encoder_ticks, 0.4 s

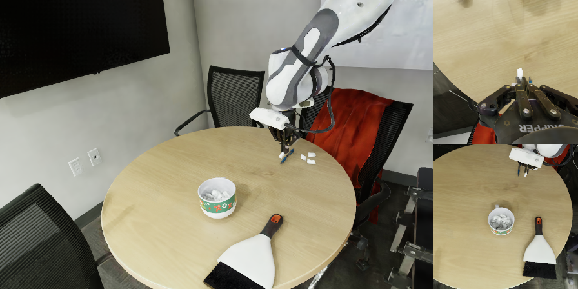R joints 5 38 -20 -112 14 146 85, 584 -168 115, -3 -5 -100, 94 -33 -1, 8. Camera 311 581 587, 53 -69 -48, -82 -57 -10
2102,2478,1822,772,2211,3713,3013,8

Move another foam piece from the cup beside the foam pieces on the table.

1994,2499,1853,775,2227,3748,2874,0
